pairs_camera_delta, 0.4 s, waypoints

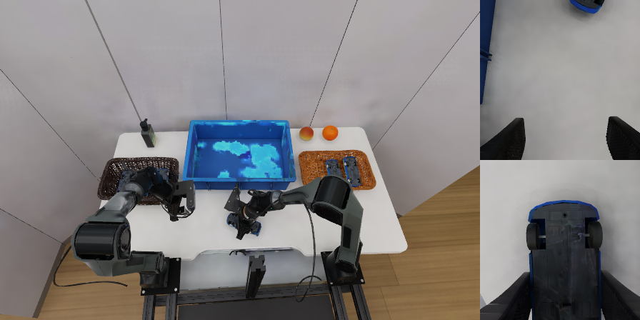R 10 240 1018, -22 47 86, 37 -77 52, 49. L -193 158 949, 36 47 80, 12 83 -55, 61. Camera 1018, 0 -55 -84

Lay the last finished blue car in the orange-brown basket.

R: position x=+12 y=-22 z=-23 rotation rx=+0.0 ry=+1.3 rz=+1.6 grip=-10 | L: position x=+0 y=+0 z=+0 grip=+1
